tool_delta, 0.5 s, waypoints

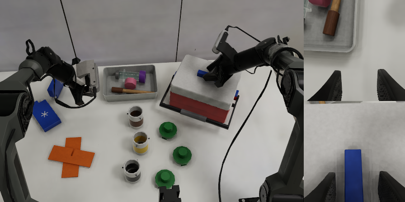R 193 779 685, -63 73 28, 41 0 91, 38. L -202 801 632, 42 88 23, 17 18 -97, 31. Camera 919, 0 81 59, 100 0 0

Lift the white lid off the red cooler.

R498499503500499498499 L500501501500500500501
